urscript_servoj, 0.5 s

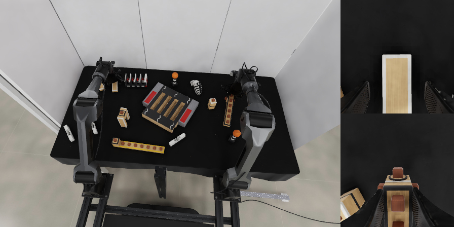R joints -6 113 -93 -1 62 9, 440 -348 93, 20 -3 -98, -23 -97 -2, 31. L joints -1 137 -120 4 58 -12, 557 314 22, 31 5 -95, 17 -99 0, 61. Camera -158 -24 922, 50 0 -87, 3 -100 2
servoj([-0.1095, 1.9757, -1.6220, -0.0180, 1.0841, 0.1518]) # right
rq_move(176) # right
servoj([-0.0245, 2.3851, -2.0972, 0.0727, 1.0065, -0.2077]) # left
rq_move(100) # left

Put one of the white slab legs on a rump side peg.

servoj([-0.1095, 1.9752, -1.6260, -0.0180, 1.0916, 0.1518]) # right
rq_move(255) # right
servoj([-0.0238, 2.4009, -2.1083, 0.0784, 0.9745, -0.2167]) # left
rq_move(108) # left
